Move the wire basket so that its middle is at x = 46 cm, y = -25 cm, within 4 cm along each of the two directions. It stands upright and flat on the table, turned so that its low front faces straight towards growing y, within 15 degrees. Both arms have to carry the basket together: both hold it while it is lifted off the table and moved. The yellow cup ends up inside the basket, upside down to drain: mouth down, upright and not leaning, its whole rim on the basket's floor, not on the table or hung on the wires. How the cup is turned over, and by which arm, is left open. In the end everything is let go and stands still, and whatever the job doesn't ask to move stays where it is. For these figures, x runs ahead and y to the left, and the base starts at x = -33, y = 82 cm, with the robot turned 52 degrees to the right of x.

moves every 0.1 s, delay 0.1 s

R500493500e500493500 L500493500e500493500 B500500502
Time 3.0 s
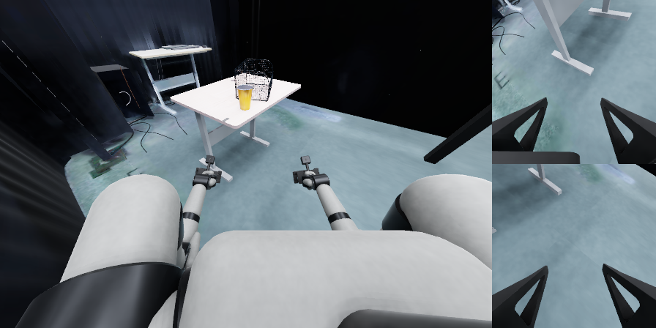C546 R581661383512568572598480502089e572603266 L445659383492567573598519494089e451603267

R502488498e501486499 L501488499e500486500
R502482498e501480499 L501482499e500481500
R500480498e501479500 L501481499e501479500
R501480498e501478500 L501480499e501479500
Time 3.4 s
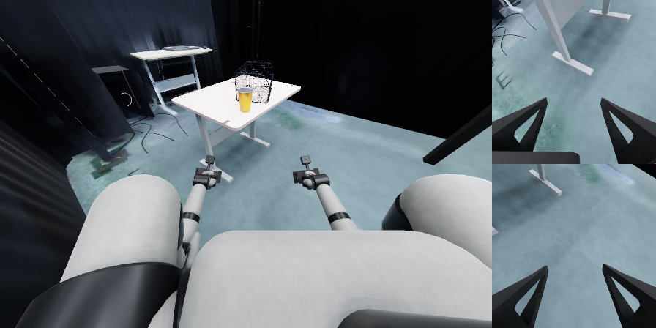C546 R581661383512568572598480502089e572604266 L445659383492567573598519494089e451604267

R501480499e500478500 L501480499e500478500
R501480499e500478500 L500480499e500478500
R501479499e501478500 L501480499e500478500
R501480498e501478499 L501480499e500479500
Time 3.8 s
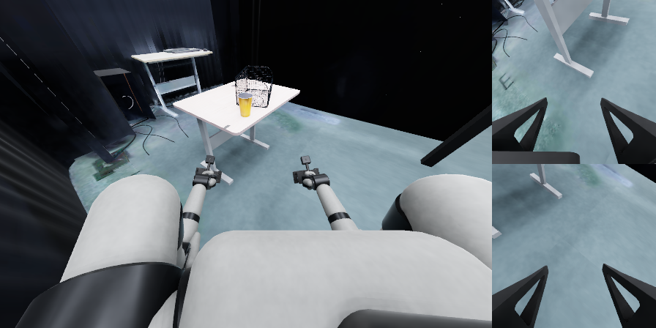C546 R581661383512568572598480502089e572604266 L445659383492567573598519494089e451604267

R501479499e501478500 L501480499e500479500
R501480499e501478500 L501480499e500479500
R501480499e500478500 L501480499e501478500
R501479499e500478500 L501480499e501478500
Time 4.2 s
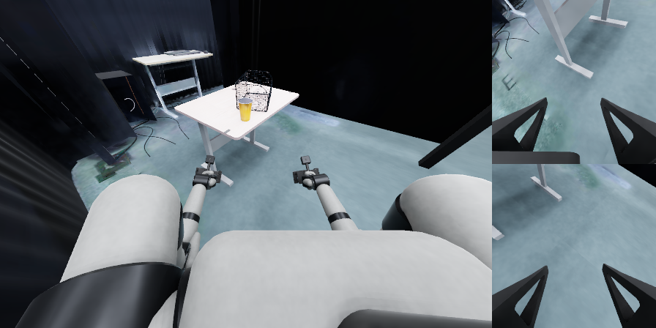C546 R581661383512568572598480502089e572604266 L445659383492567573598519494089e451604267

R501479499e501478500 L501480499e500478500
R501480498e501478499 L501480499e500478500
R501480499e501478499 L501480499e500479500
R501480499e501478500 L501480499e500479500
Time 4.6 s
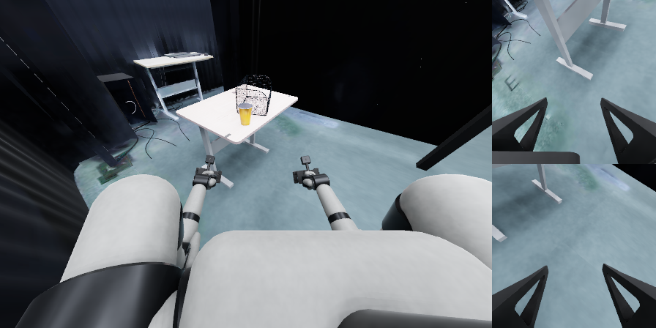C546 R581661383512568572598480502089e572604266 L445659383492567573598519494089e451604267

R501479499e501478500 L501480499e501479500
R501479499e500478500 L501479499e501478500
R501479499e500478500 L501480499e500478500
R501480499e501478499 L501479500e500478500
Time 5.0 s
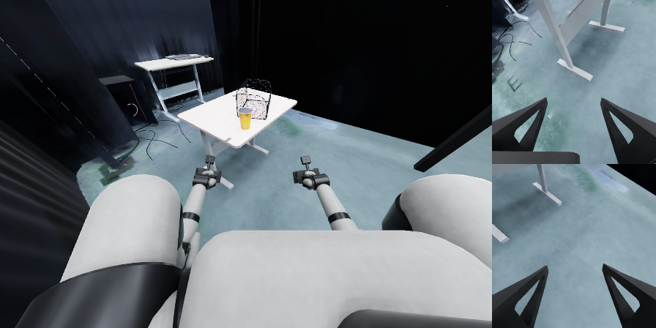C546 R581661383512568572598480502089e572604266 L445659383492567573598519494089e451604267

R501480499e501478499 L501480499e500479500
R501480498e501478499 L501480499e500479500
R501479499e501478499 L501480499e500478500
R501479499e501478500 L501480499e501478500
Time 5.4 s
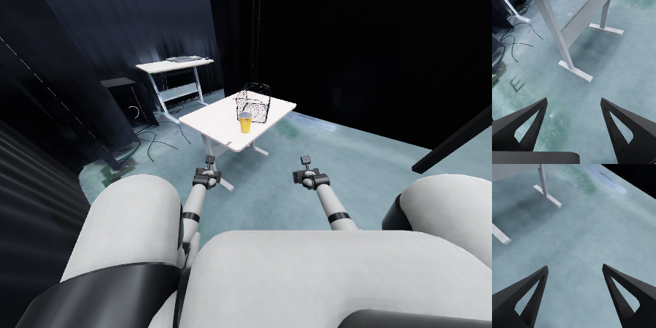C546 R581661383512568572598480502089e572604266 L445659383492567574598519494089e451604267

R501479499e501478500 L501480499e501478500
R501479499e501478500 L501480499e500478500
R501479499e500478500 L501480499e500478500
R501479499e500478500 L501480499e500479500
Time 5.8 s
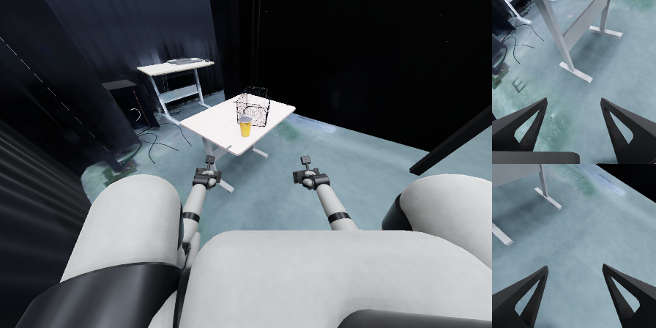C546 R581661383512568572598480502089e572604266 L445659383492567574598519494089e451604267

R501479499e501478500 L501480499e500479500
R501480499e501478499 L501480499e500479500
R501480499e501478500 L501480499e501479500
R501479499e500478499 L501480499e501478500
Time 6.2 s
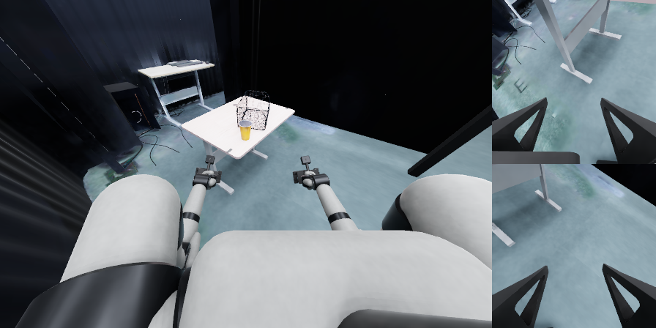C546 R581661383512568572598480502089e572604266 L445659383492567574598519494089e451604267

R501479499e500478500 L501480499e500478500
R501479499e501478499 L501480499e500478500
R501480498e501478499 L501480499e500479500
R501479499e501478499 L501480499e501479500
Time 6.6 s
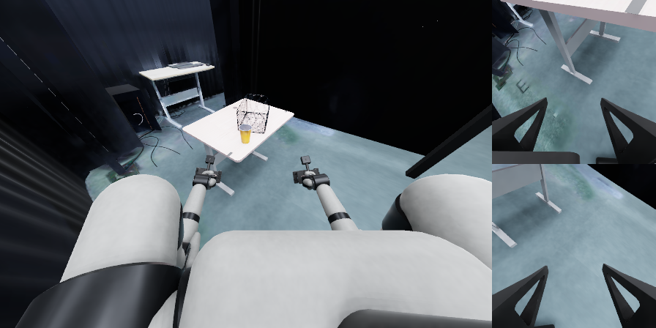C546 R581661383512568572598480502089e572604266 L445659383492567574598519494089e451604267

R501480499e501478500 L501480499e501478500
R501480499e501478500 L501480499e500478500
R501479499e501478499 L501480499e500478500
R501479499e501478499 L501480499e500478500
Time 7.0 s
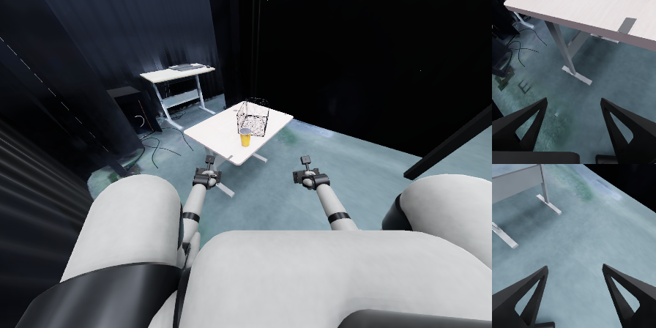C546 R581661383512568572598480502089e572604266 L445659383492567574598519494089e451604267

R501479499e501478500 L501480499e500478500
R501479499e501478500 L501480499e501478500
R502479499e500478500 L500480499e501479500
R502479499e500478500 L501480499e500478500
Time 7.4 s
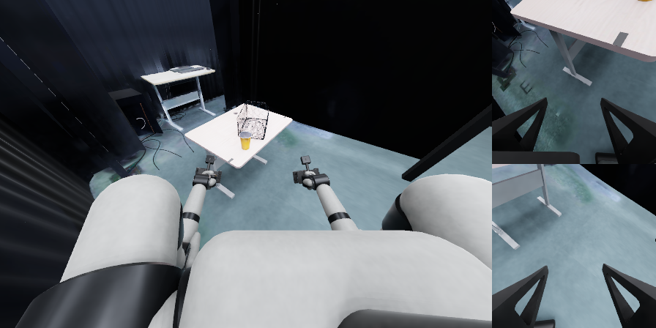C546 R581661383512568572598480502089e572604266 L445659383492567574598519494089e451604267

R500480499e501478500 L500480499e500478500
R501480498e501478499 L501480499e500479500
R502480498e501478499 L501480499e500479500
R501479499e500478500 L501480499e500479500
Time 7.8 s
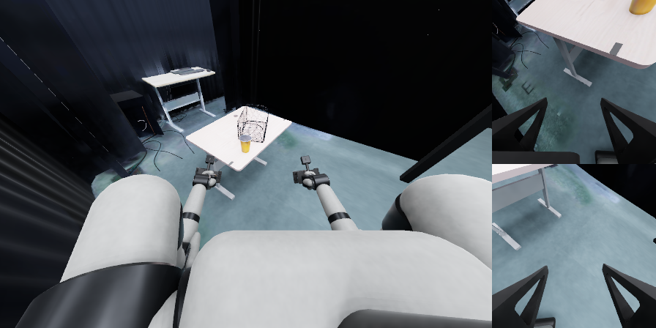C546 R581661383512568572598480502089e572604266 L445659383492567574598519494089e451604267

R500480499e500478500 L501480499e501478500
R500480499e501478500 L501480499e501478500
R501480498e501478499 L501480499e500478500
R502480499e501478499 L500480499e500479500
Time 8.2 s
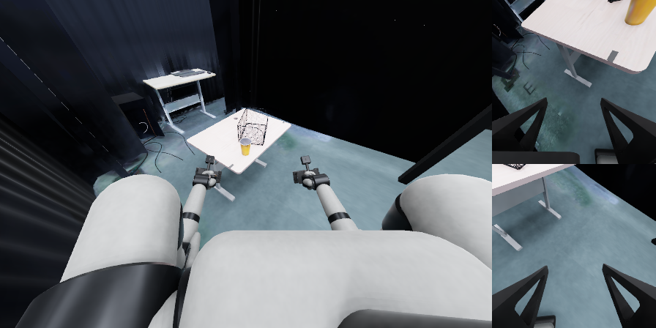C546 R581661383512568572598480502089e572604266 L445659383492567574598519494089e451604267

R501480499e501478499 L501480499e500479500
R501479499e501478499 L501480499e500479500
R502479499e501478499 L501480499e500478500
R502479499e500478500 L501479499e501478500
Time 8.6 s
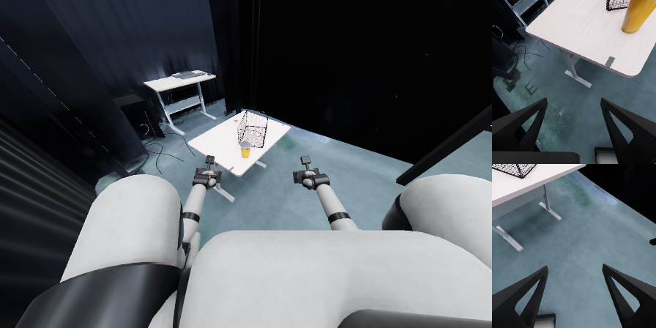C546 R581661383512568573598480502089e572605266 L445659383492567574598519494089e451605267

R501485499e500484499 L501486499e501484500
R501493498e501491499 L501492500e500491500
R501498498e501496499 Le500497500
Re501498500 Le501498500
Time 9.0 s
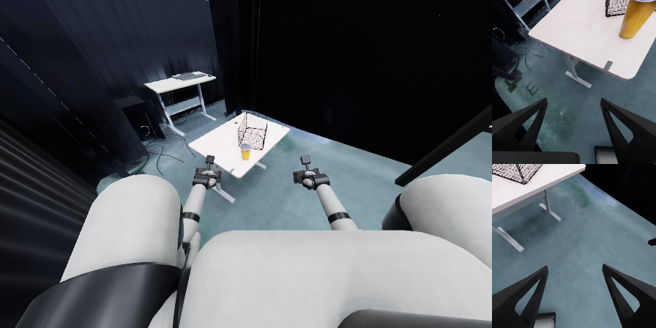C546 R581660383512568572598480502089e573604266 L445659383492567574598519494089e451604266

Re500498500 Le500499500
Re500498500 Le500499499
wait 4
R495497499499496500500 L505497496499501500500
R489494498499492500500 L509495492499502500500
R476490495497484500500 L519490484498505500500
R467487492496478500500 L527492475495507500500
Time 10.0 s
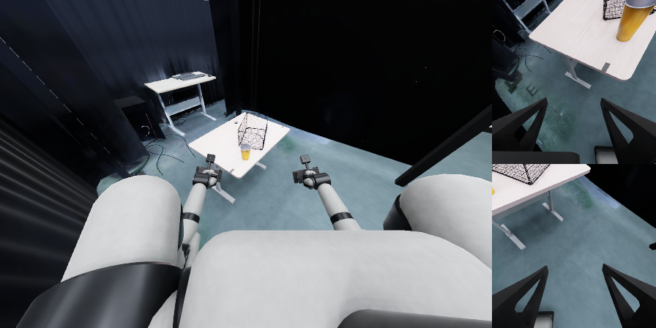C546 R576658382504569572597480514089e577603265 L448655381493567574598519491089e450605264

R463485490495475500500 L532490472494508499500
R463483489495474500500 L531487472495508499500
R462479492496473500500 L532486471495509499500
R463479492496472499500 L534487470494509499500
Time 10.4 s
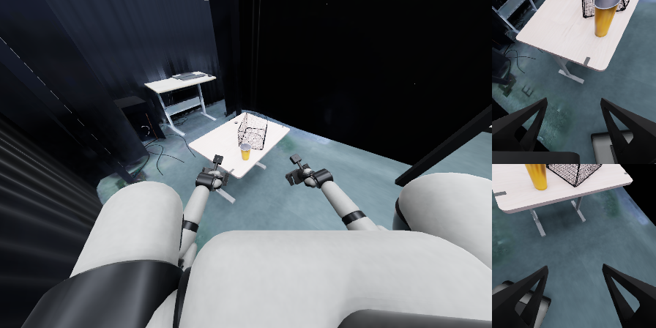C546 R557652376474575561582484555089e588596266 L463648369503573568596517477089e447606257

R463480492496472499500 L534487471494509499500
R464478493497473499500 L534486472495509499500
R464477494497473499500 L533486471495508500500
R463478494497472499500 L533486471495508500500
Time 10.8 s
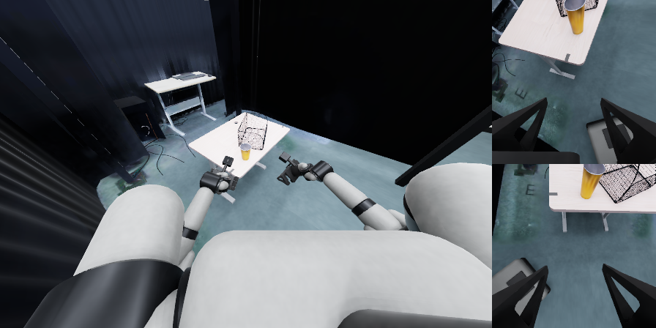C546 R542646372455578544558488581089e594588272 L476643359511577563593515465089e446606254

R464481495498473498491 L532488472495508499491
R466487494498473497491 L531490473495508500491
R463491493498473496487 L532494472495508500488
R461491494499473496492 L532495473495508500492
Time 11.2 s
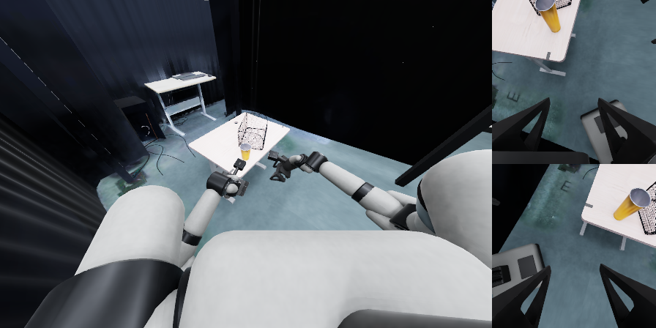C546 R528642368446582520522491597076e593580281 L490639348520581555588510453076e445605252

R458490493500472496488 L530496473495508500488
R460492493499472496492 L531496473496508500493
R459493493499472496489 L531494475496508500489
R458492493499473496493 L531494475496508500493
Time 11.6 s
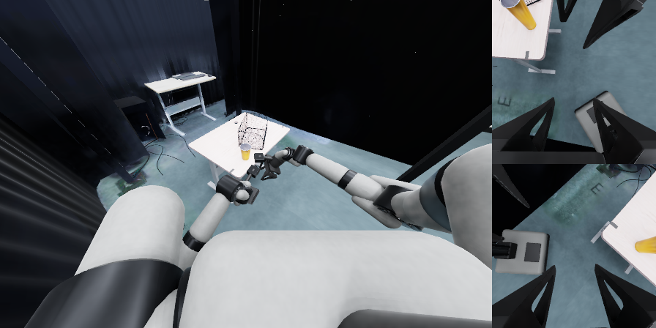C546 R510640363449585493477494597059e583575292 L505639334527585545581506441059e447606252

R457492492499472496489 L531493477497508500489
R457492491499472496492 L533493476496508499493
R458492492499474497493 L530494479496507500493
R460493491499475497500 L529494480497507500500
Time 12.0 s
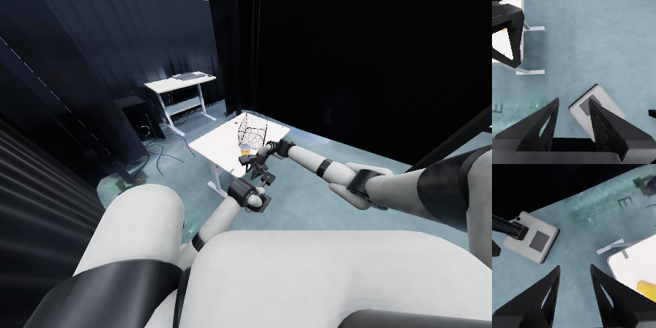C546 R497639360458587476445497584048e571572300 L517637325532587537574501433048e450606253

R470494494500481498500 L521496485498505500500
R479494496500487498500 L512497491499503500500
R490495500500494499500e486487508 L505497497
R497497501e495489505 L502498499
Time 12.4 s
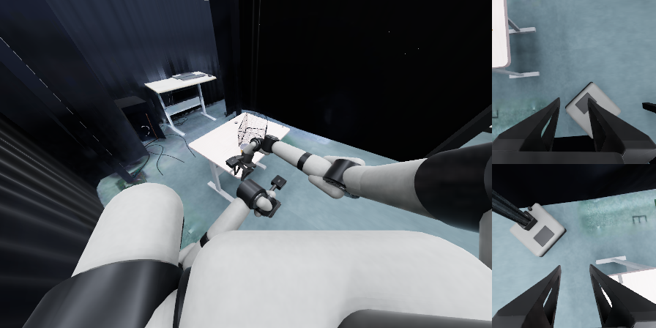C546 R487637357467588467430500571047e559569304 L523636320535588533570499429046e453607254

R500498501
hold
hold
hold
hold
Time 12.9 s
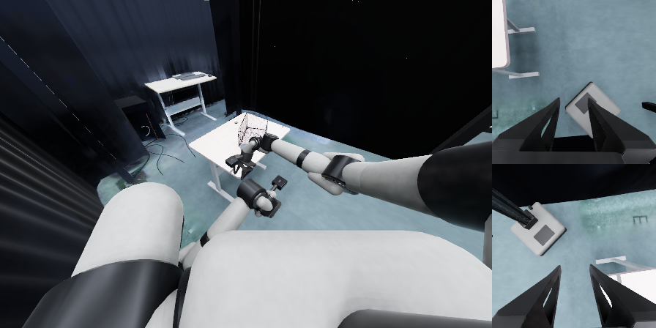C546 R487637358467588468429499571047e558567305 L523636321534588533570500429046e453607254

B504497502
B508494504
B512491505
B515489506
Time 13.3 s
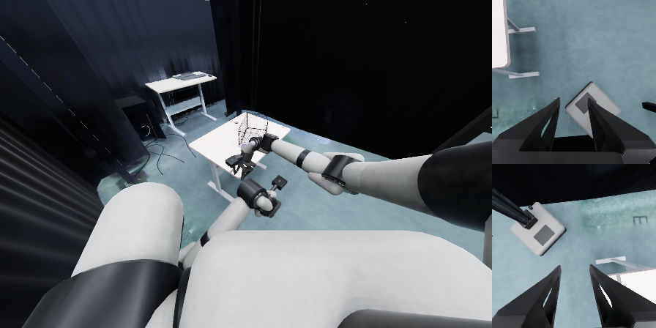C546 R487637358467588468429499571047e559567306 L523636321534588533570500429046e453607254

B516489506
B516489506
B516489506
B516488506
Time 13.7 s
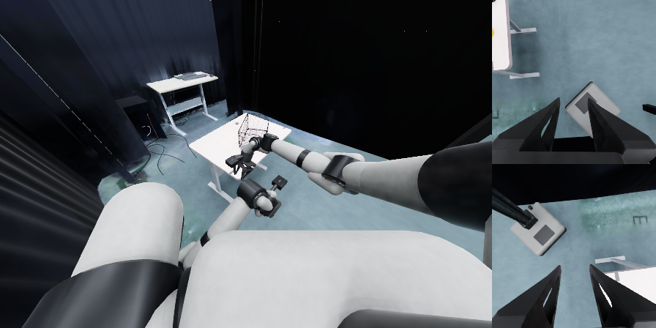C546 R487637358467588468429499571047e559567305 L523636321534588533570500429046e453607254

B516488506
B516488506
B516488506
B516488506
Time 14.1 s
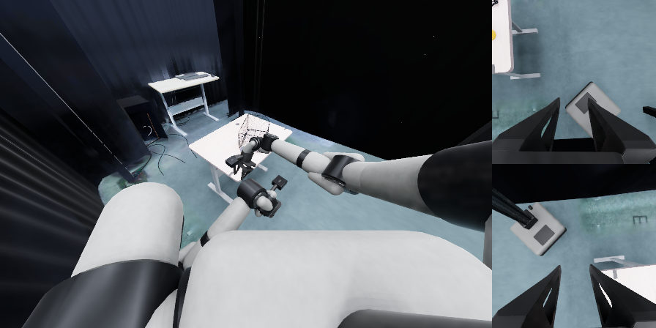C546 R487637358467588468429499571047e558567305 L523636321534588533570500429046e453607254

B515488506
B515489506
B515489506
B516489506
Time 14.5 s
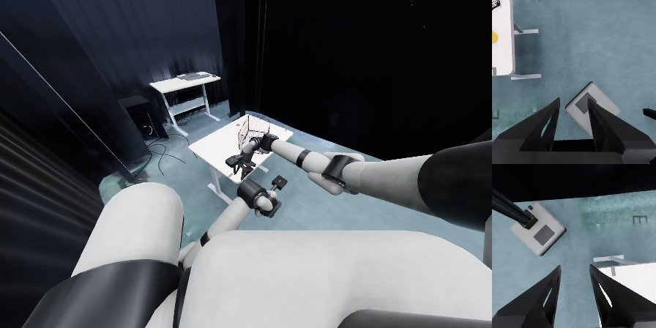C546 R487637358467588468429499571047e559567305 L523636321534588533570500429046e453607254

B516488506
B516488506
B516488506
B516488506
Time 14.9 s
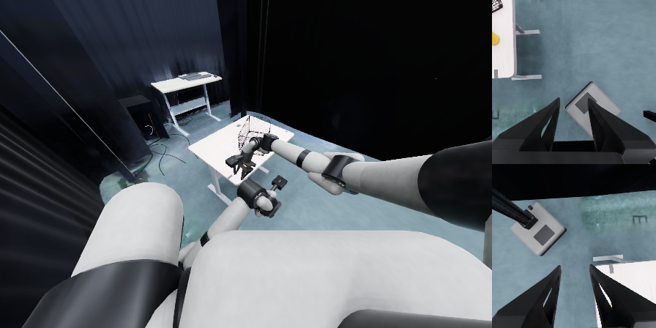C546 R487637358467588468429499571047e558567305 L523636321534588533570500429046e453607254

B516488506
B516488506
B516488506
B516489506
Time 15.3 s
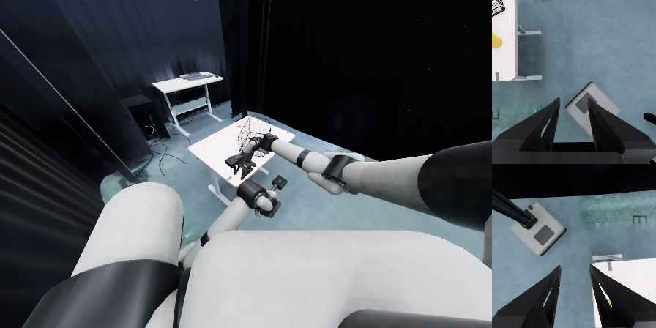C546 R487637358467588468429499571047e558567305 L523636321534588533570500429046e453607254

B515489506
B515489506
B515488506
B516488506
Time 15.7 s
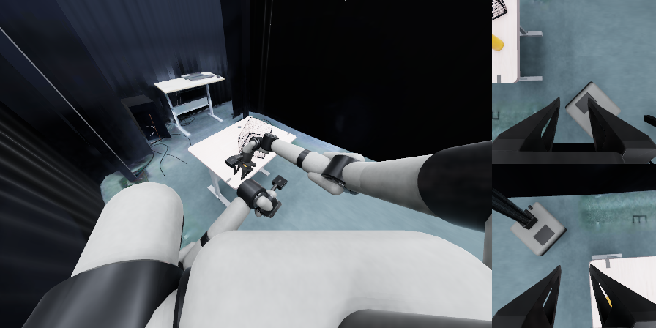C546 R487637358467588468429499571047e558567305 L523636321534588533570500429046e453607254

B516488506
B516488506
B516488506
B516488506
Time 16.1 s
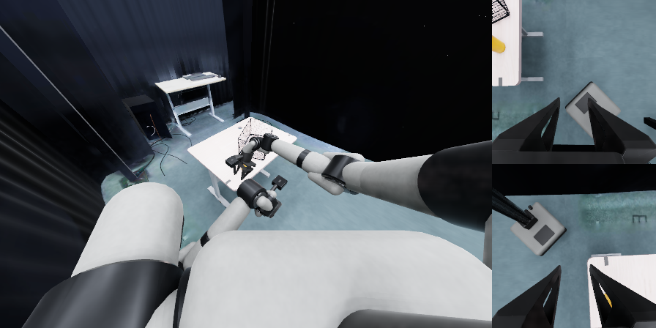C546 R487637358467588468429499571047e558567305 L523636321534588533570500429046e453607254

B516489506
B516489506
B515489506
B515488506
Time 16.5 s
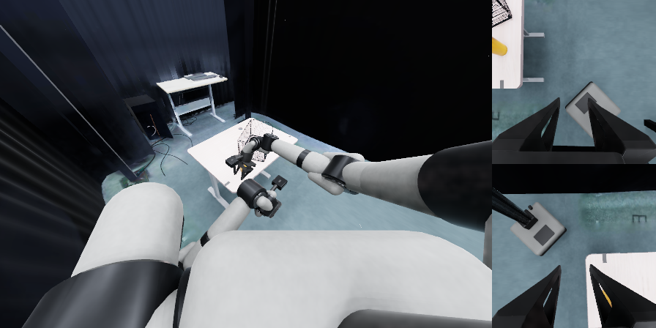C546 R487637358467588468429499571047e559567305 L523636321534588533570500429046e453607254

B515488506
B516488506
B516488506
B516488507
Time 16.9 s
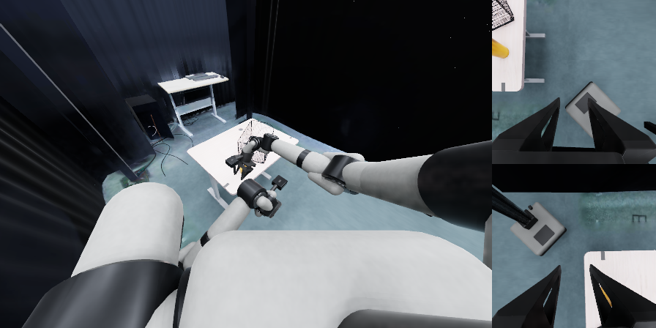C546 R487637358467588468429499571047e558567305 L523636321534588533570500429046e453607254

B516488506
B516489506
B516489506
B515489506
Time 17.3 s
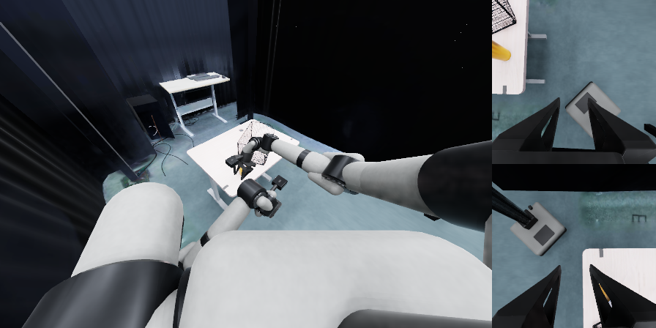C546 R487637358467588468429499571047e558567305 L523636321534588533570500429046e453607254

B515488506
B515488507
B516488506
B516488506
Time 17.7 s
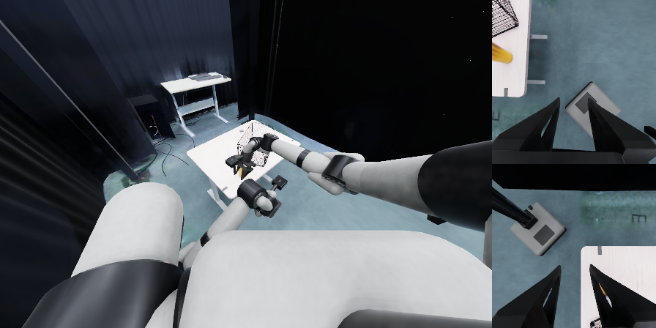C546 R487637358467588468429499571047e558567305 L523636321534588533570500429046e453607254

B516488506
B516488506
B516488506
B515488506
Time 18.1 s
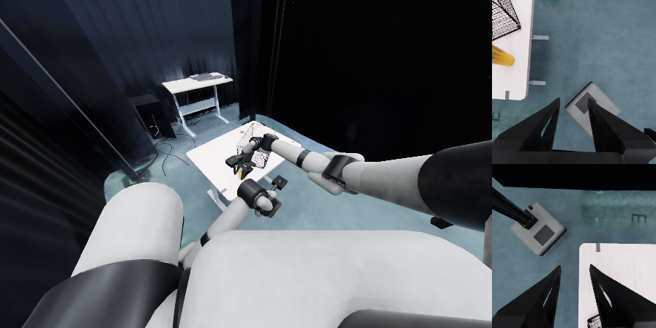C546 R487637358467588468429499571047e558567305 L523636321534588533570500429046e453607254

B515488506
B515489506
B516489506
B516489506
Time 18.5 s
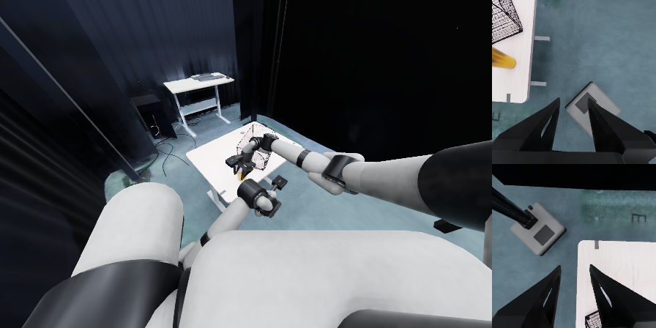C546 R487637358467588468429499571047e559567305 L523636321534588533570500429046e453607254

B516488506
B516488506
B515488506
B515488506
